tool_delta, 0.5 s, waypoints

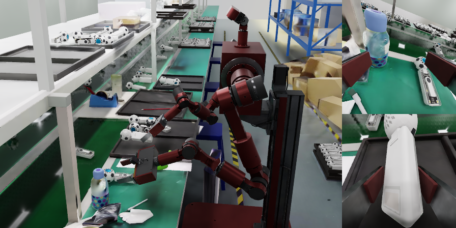R -141 797 1819, -72 69 6, 13 5 99, 50. L -195 731 1327, -92 37 13, 3 -27 96, 92. Camera 861, 0 34 94, 100 0 0

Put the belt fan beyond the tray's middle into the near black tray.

R481502519500499500463 L501502501500500500500
